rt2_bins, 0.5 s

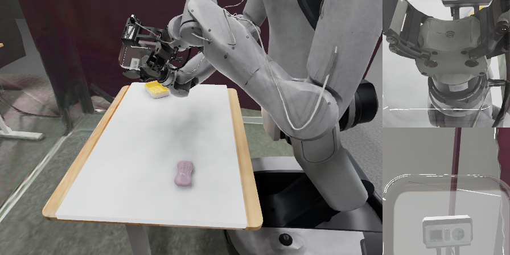R 489 -24 292, 63 49 60, 12 70 -70, 103. L 417 -20 287, 63 -54 -57, -13 -79 60, 106. Camera 247 705 544, 5 -81 -58, -100 -6 0

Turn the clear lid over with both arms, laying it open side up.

0 128 128 127 127 127 127 1 128 128 128 128 127 128 94
